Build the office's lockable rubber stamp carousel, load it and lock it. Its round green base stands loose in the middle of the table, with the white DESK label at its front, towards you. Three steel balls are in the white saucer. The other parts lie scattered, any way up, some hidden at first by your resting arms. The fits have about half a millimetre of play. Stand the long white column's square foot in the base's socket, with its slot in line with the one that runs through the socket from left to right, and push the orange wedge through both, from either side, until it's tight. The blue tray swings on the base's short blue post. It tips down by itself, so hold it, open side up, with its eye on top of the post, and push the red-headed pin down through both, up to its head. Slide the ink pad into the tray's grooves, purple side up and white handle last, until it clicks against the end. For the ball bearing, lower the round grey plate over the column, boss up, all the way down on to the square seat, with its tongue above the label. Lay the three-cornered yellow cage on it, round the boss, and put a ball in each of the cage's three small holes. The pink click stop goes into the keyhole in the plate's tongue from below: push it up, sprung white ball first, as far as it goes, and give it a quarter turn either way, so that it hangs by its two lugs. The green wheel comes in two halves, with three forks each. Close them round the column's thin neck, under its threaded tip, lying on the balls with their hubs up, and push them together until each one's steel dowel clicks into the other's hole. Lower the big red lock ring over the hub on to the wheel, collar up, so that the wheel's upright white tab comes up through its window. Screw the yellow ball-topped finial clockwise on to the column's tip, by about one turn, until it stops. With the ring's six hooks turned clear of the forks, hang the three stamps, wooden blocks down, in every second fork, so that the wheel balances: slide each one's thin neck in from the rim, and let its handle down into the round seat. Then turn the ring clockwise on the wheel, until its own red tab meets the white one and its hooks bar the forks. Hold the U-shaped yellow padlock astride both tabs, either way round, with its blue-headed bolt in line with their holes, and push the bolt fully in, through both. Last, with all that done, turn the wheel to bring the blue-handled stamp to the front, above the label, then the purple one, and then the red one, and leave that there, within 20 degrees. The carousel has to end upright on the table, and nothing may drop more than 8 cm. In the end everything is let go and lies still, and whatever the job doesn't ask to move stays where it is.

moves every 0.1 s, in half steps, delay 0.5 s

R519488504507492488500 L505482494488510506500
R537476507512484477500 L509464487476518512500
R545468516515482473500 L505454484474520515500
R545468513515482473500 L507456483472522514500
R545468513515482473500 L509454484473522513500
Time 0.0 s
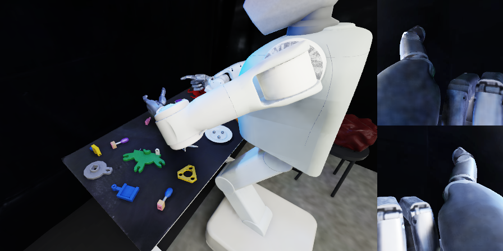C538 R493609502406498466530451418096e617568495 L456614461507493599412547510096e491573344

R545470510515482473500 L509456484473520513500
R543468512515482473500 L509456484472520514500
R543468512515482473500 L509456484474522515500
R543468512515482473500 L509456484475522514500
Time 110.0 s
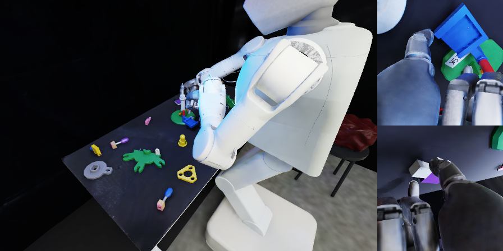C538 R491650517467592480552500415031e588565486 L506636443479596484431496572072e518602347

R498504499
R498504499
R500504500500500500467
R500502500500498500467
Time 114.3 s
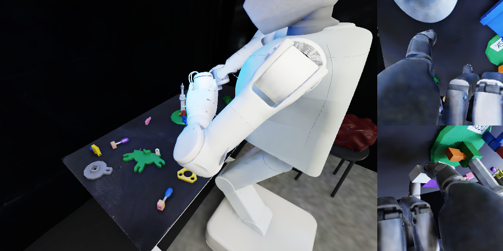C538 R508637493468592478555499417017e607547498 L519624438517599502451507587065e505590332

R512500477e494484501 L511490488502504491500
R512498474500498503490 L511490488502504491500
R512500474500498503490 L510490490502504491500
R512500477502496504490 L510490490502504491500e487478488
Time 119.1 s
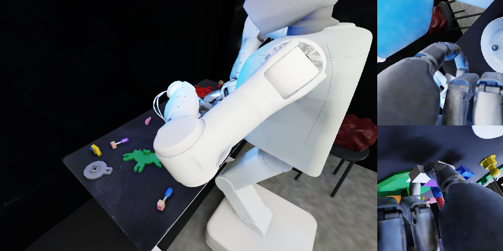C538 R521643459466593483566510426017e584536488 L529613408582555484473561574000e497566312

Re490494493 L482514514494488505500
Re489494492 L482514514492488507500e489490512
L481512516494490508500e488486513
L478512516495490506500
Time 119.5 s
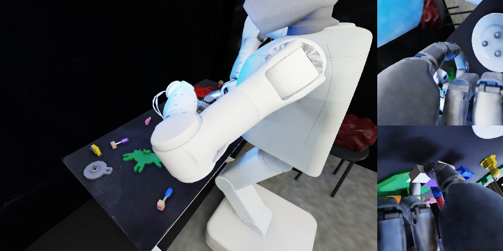C538 R521643459466593483566510426017e584535488 L525615410581557487466564569000e496565314

L482514514495490506500
L490508510496492505500
L487506511496492505500
L483510513495490506500e491488513
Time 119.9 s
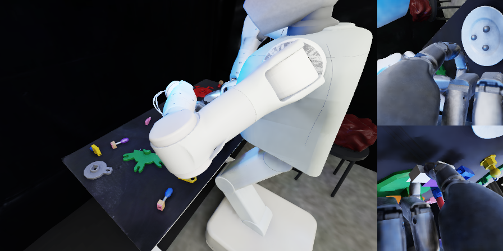C538 R521643459466592483566510426017e583535487 L522618413579560490457566562000e494565316

L482514514495490506500e487484515
L478512516497490508500
L481512516497490508500
L489508512496492505500
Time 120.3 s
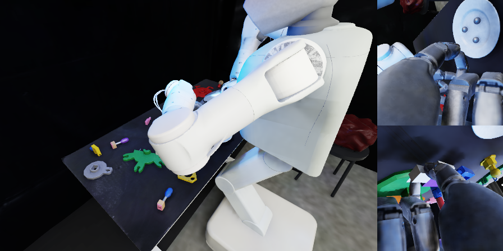C538 R521643459466593483566510426017e583535487 L518621416577564493450566557000e493564318

Re490496493 L487508511498492506500
Re490496493 L483512513497490508500e489482515
L482514514496490509500e486478519
L480510517498490509500
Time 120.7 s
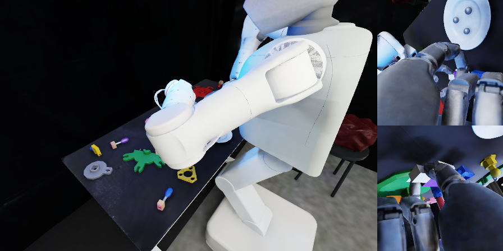C538 R521643459466593483566510426017e582535487 L514624419574568497443565551000e491563321

L481512516498490509500
L487508511498494506500
L486506512498494506500
L482512514498490509500
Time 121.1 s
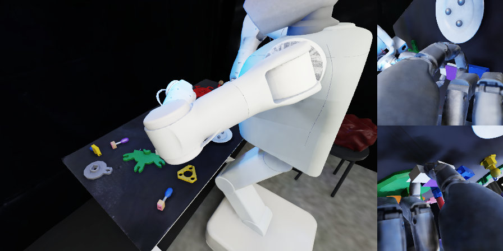C538 R521643459466592483566510426017e582534486 L511626421570571500436563545000e490562323

L479512515497490510500
L479512515498490509500
L480510517498490509500
L490506510498494506500e490464530
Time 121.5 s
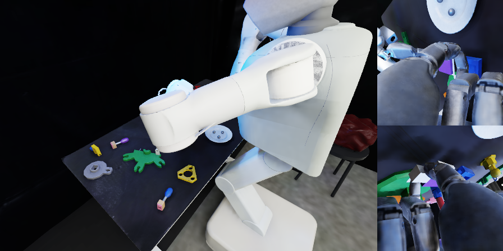C538 R521643459466593483566510426017e582534486 L508629424566575503430560540000e487557327

Re492496494 L489506512500494507500
Re492496494 L483510513498490509500
L483512513498490509500
L485508514501492508500
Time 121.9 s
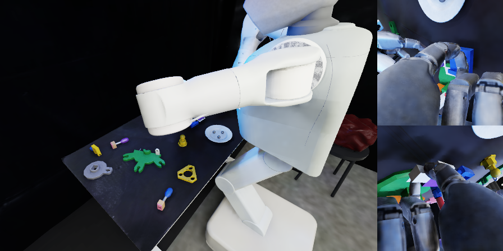C538 R521643459466593483566510426017e581534486 L503632426560580506424555533000e485551333

L487508511500494507500
L488508509498494506500e498474530
L491506508499496504500
L491504508501496506500
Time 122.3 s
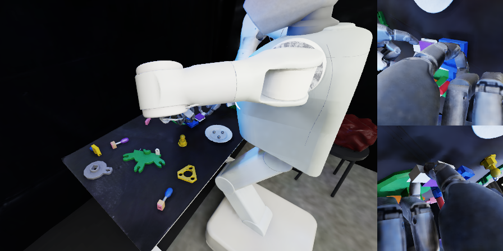C538 R521643459466592483566510426017e581534486 L500634429555583508419551528000e483545339

L491506506501494506500
L491506506499496504500e501472533
L492504507499496504500e503466537
L493500510
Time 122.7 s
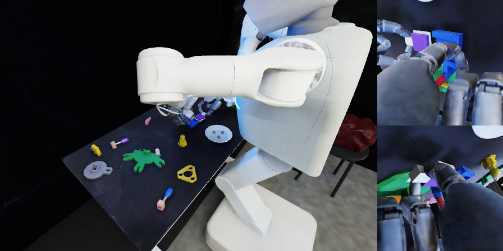C538 R521643459466593483566510426017e581534486 L498636431550586510415547523000e483541345

L494504505500498503500
L495504504499496504500e504480525
L495504504e505472534
L495500506500498503500
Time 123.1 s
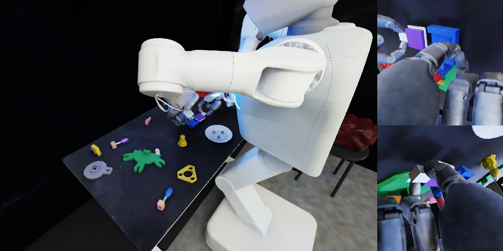C538 R521643459466593483566510426017e581533486 L496637432547588512413544520000e483538349

L495502504
L495504504500496503500e507480528
L496504505e510472537
L495500506499498504500
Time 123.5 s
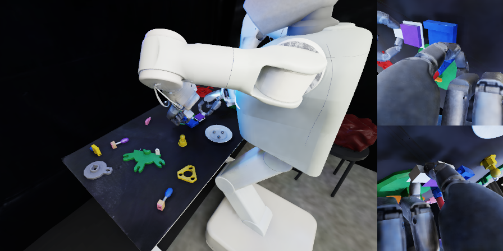C538 R521643459466593483566510426017e581533486 L495638433544589512411542518000e484535354

L494502505
L495504504500498503500
L495504504500496503500e512478534
L498502503e516470539
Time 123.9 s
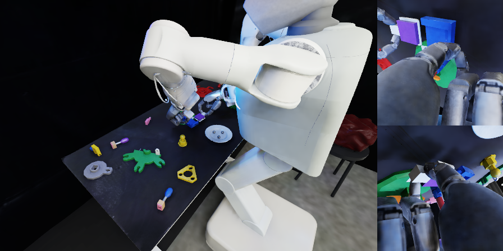C538 R521643459466593483566510426017e581533486 L494639433543590513410540516000e485532358

L499498504
hold
hold
hold
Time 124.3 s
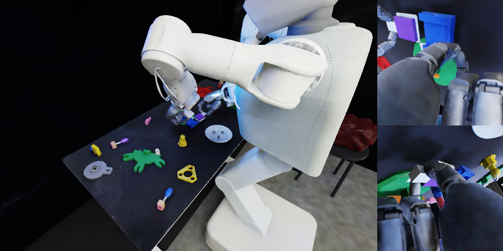C538 R521643459466593483566510426017e581533486 L493640434540591514409538514000e486530362

L500502500
L502504501
L503506502500502500500e509490524
L503508502e513486529
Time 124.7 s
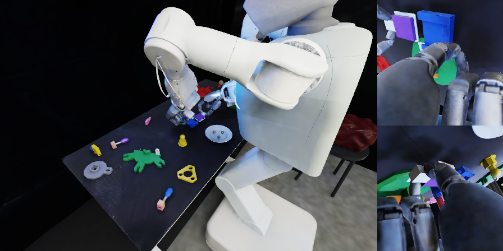C538 R521643459466593483566510426017e581533486 L492640434539591514408538514000e488526367

L502506501
L503506500500502497500
L502506501
L502508501e510494520
L504508501e512492524
L503504502
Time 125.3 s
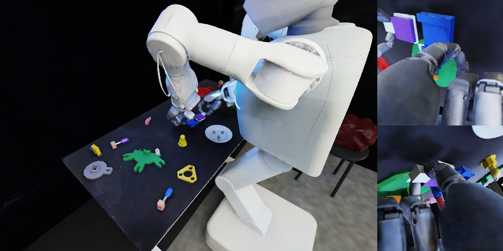C538 R521643459466593483566510426017e581533486 L493641435540591514409538515000e489525370

L502506501
L503508500
L503508500501502498500
L502506501e507498515
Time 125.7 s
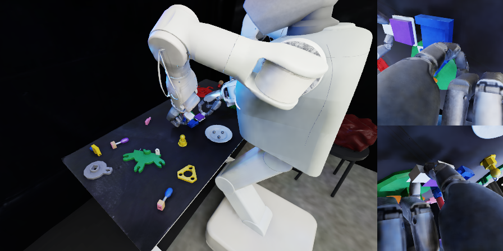C538 R521643459466593483566510426017e581533486 L494643435541590513409539515000e490525372

L503506500e508496516
L503504502
L502506501
L502508501500502500500
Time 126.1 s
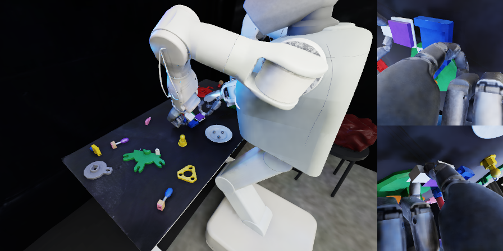C538 R521643459466593483566510426017e581533486 L494644435541590513409539516000e490526374

L503508500
L503506500
hold
hold
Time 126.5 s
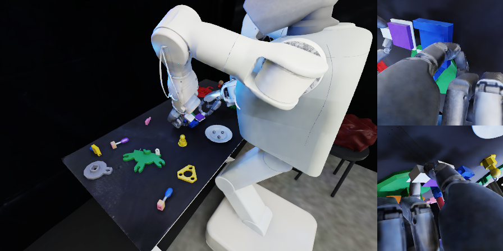C538 R521643459466593483566510426017e581533486 L495645435542590513410539516000e491526376

hold
hold
R498498499
R496496495496500499490
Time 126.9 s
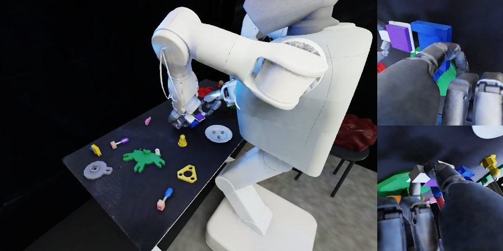C538 R521643459466593483566510426017e581533486 L495646435542590513410540517000e491527376

R496496495494502498490
R498496496496504499490
hold
R498500499
R495500496
R494500495
R495500496
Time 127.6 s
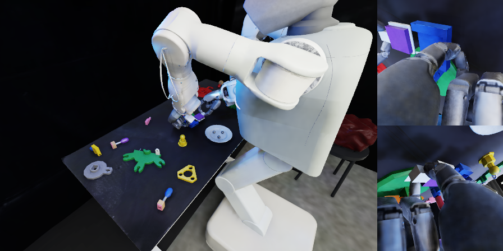C538 R520643458466592481566508425017e582533486 L495646435542590513410539517000e491527376

R495502496
R498502496
R498500496
R495500496
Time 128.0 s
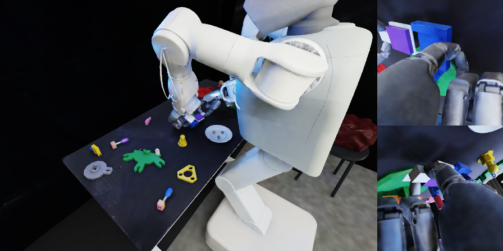C538 R520642457466592480565508424017e582534486 L495646435542590513410539517000e491527376

R494500495
R494502495e487494488
R495502496e487494488
R495498496
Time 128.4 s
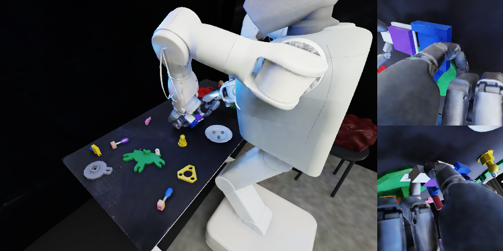C538 R519642456466592480565508424017e581534486 L495646435542590513410539517000e491527376

R497500498
R495500496
R494500495
R495500494
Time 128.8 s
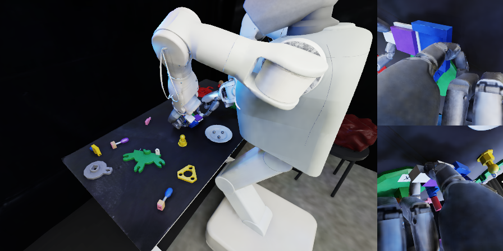C538 R518643455466592480565507424017e579534484 L495646435542590513410539517000e491527376

R496500495
R497500498
R495500496
R495502496
